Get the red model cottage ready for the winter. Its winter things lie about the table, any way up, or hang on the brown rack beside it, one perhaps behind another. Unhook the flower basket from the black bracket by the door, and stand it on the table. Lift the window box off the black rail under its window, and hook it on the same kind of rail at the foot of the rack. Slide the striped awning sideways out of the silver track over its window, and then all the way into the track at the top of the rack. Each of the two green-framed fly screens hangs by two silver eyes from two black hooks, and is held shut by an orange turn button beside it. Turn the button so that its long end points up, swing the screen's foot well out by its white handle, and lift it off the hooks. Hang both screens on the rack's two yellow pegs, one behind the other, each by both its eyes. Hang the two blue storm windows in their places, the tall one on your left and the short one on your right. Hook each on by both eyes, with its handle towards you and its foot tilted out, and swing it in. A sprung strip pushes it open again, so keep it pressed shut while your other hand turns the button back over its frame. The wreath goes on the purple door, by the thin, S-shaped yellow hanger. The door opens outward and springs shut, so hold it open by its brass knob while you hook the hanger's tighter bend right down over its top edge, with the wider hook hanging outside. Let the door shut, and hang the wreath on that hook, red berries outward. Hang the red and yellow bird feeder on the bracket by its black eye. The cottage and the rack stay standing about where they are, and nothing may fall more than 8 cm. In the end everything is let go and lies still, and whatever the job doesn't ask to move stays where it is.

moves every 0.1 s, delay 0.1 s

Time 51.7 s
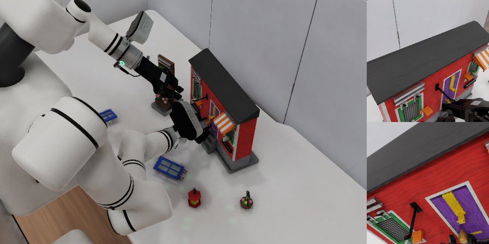C547 R514724460556546569548550428022e475668353 L495701463575564485481499402022e394620501

R496495495
R495497494
R496498494e513496498
R497498494e516495500
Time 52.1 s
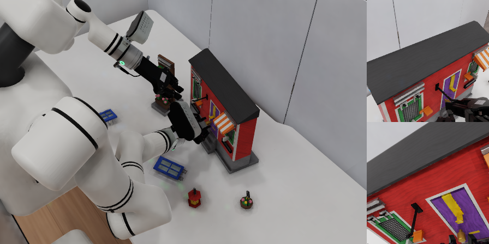C547 R513723458556546569547551428022e475668351 L495701463575564485481499402022e394620501

R498495496
R497496496
R497498497
R499500498e506498501
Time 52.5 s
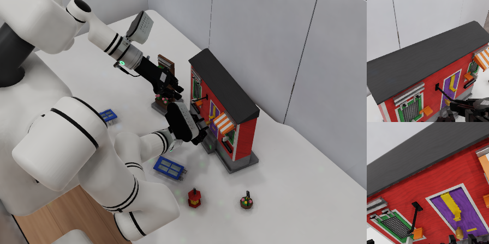C547 R512722456556545569548550428022e478667351 L495701463575564485481499402022e394620501

Re506498502
hold
hold
hold
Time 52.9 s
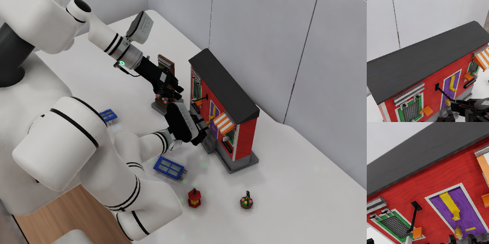C547 R512722456556546569548550428022e480667350 L495701463575564485481499402022e394620501

R500498493 L498500504501498500531
R500496487 L496501508502496500531
R500494476 L491502515504491500519
R499491467 L487502520506488500500
